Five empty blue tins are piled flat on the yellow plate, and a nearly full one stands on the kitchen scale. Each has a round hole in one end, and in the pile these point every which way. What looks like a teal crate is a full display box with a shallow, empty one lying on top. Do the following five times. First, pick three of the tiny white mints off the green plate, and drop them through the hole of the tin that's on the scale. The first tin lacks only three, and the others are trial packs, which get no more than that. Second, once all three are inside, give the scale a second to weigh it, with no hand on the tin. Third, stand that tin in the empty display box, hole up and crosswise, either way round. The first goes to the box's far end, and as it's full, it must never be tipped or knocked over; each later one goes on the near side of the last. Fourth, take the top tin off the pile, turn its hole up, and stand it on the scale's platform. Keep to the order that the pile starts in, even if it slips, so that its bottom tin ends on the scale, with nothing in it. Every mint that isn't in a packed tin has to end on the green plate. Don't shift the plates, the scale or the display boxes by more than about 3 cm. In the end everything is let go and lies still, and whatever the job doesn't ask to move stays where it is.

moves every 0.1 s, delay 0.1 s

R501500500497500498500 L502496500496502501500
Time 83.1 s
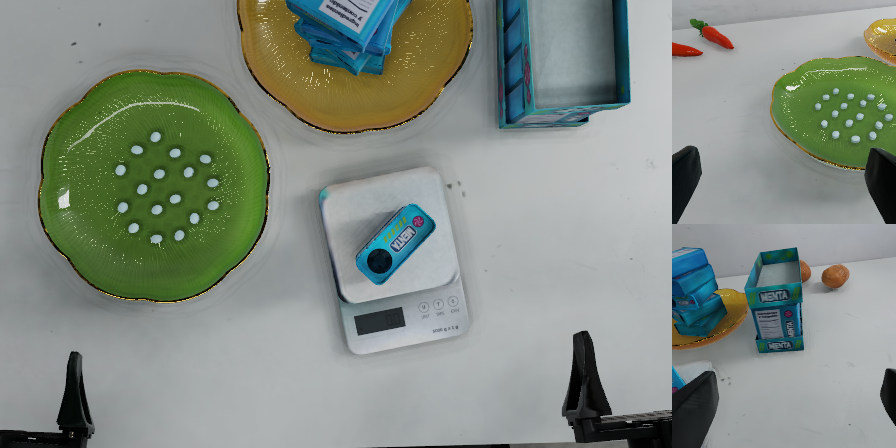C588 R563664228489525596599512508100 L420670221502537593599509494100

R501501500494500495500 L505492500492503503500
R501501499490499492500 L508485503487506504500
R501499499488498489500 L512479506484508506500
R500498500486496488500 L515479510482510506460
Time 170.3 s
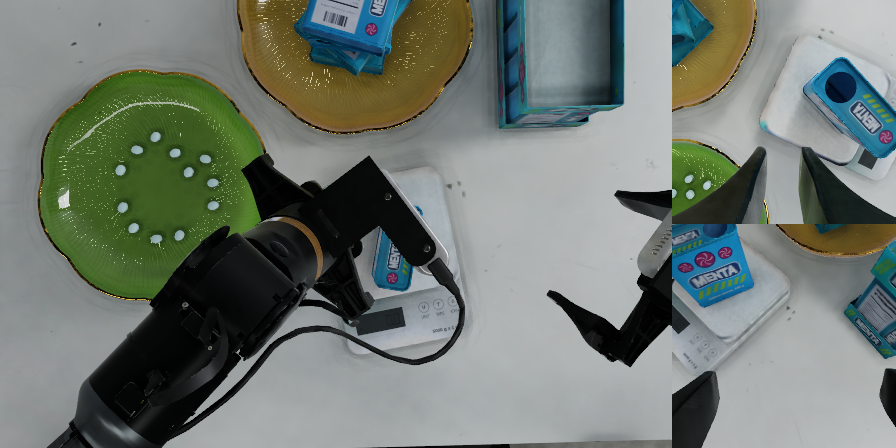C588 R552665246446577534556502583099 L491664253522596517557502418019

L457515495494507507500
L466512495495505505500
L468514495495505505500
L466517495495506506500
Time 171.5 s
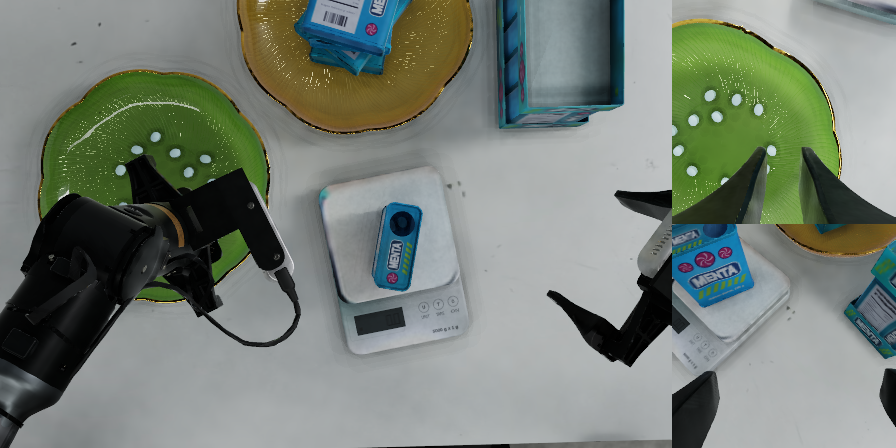C588 R552665246446577534556502583099 L460679250507600502541499409019

L476526499497504504500
L479525498497504504500
L484521498497503503500
L488520498497502503500
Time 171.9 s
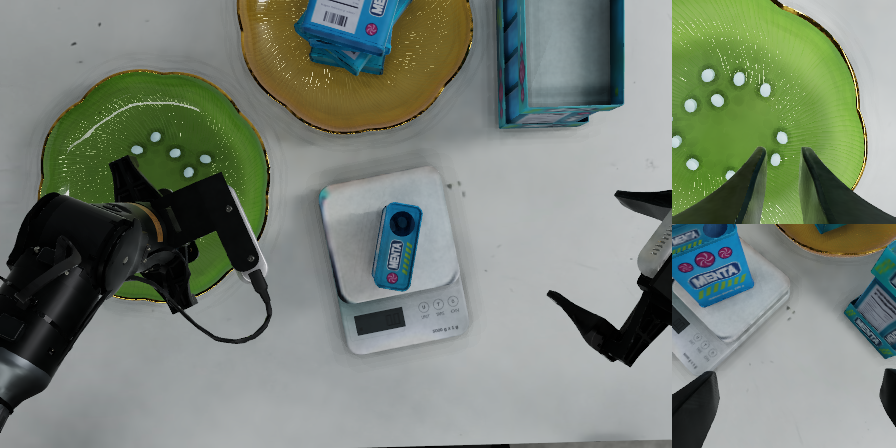C588 R552665246446577534556502583099 L454685249505600501538499408019

L491519498498502502500
L493518497498501502500
L494516497498501502500
L494515497497501502500
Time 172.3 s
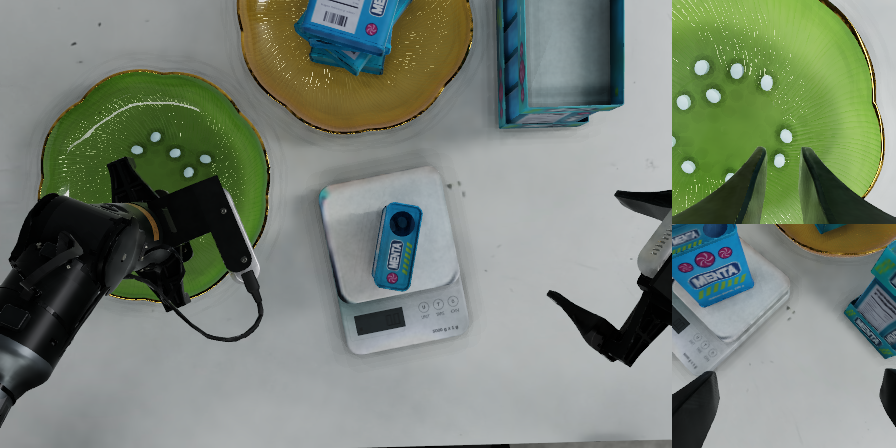C588 R552665246446577534556502583099 L453688249504600501537500407019

L494515497497501502500
L494516497497501501500
L495514497
L495511497
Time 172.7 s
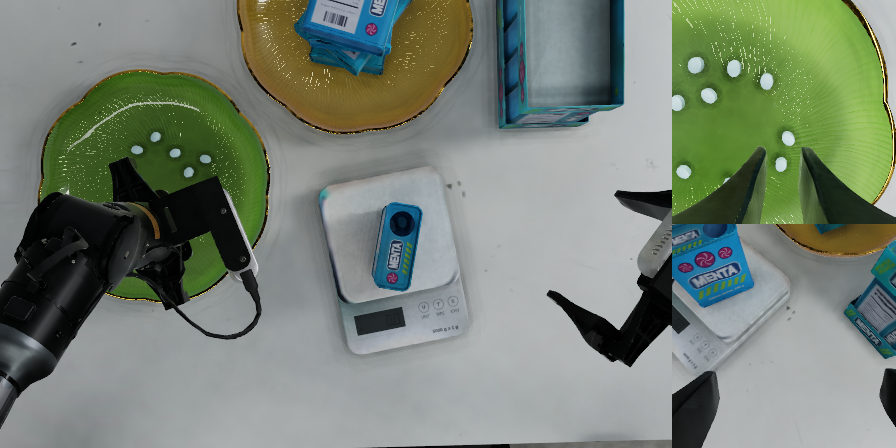C588 R552665246446577534556502583099 L452691249503600501536499407019

L497508496
L497507496
L498507496
L498507496
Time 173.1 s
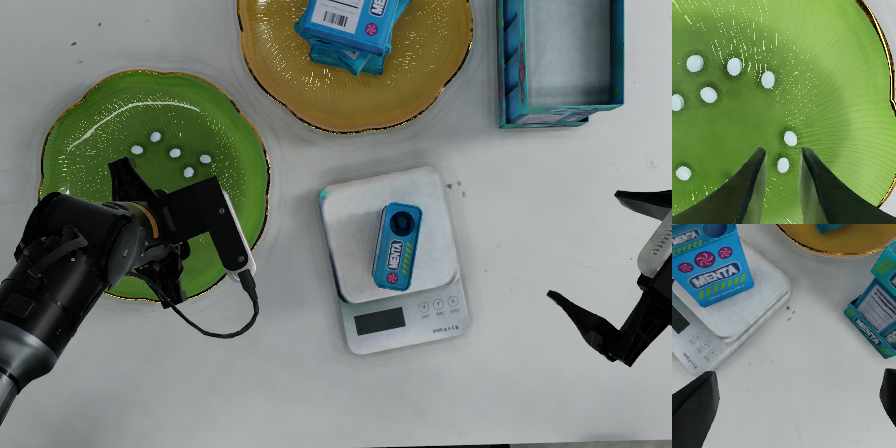C588 R552665246446577534556502583099 L451692249503600500536499407019

L498505497
L499503498
hold
hold
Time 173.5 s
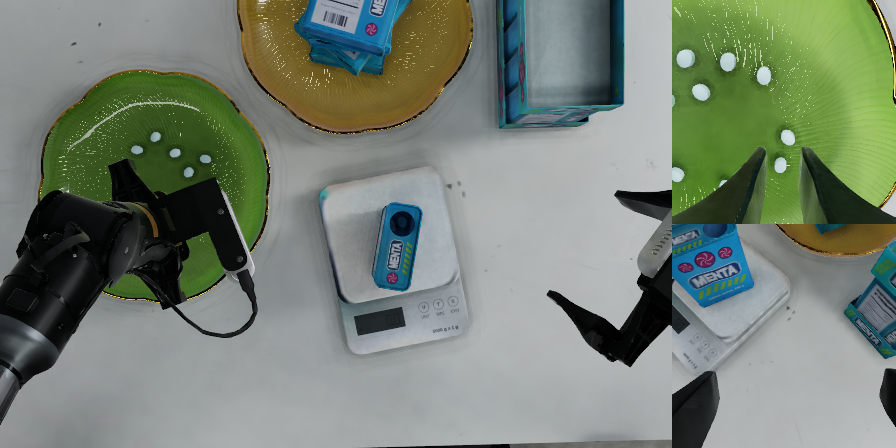C588 R552665246446577534556502583099 L451693249503600498536498407019

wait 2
L501508499
L502516498
L502519499
L503518500
L502513501
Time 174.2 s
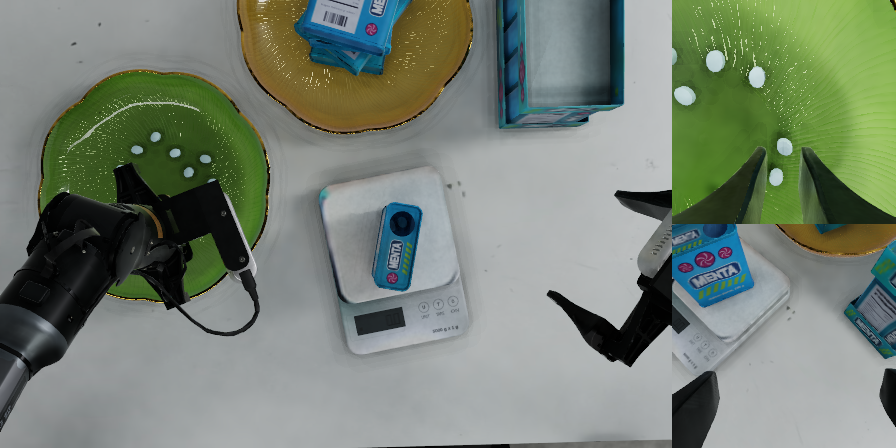C588 R552665246446577534556502583099 L450699248503600498537497407019

L502510501
L502505500
L502502500
L502501500501501501488
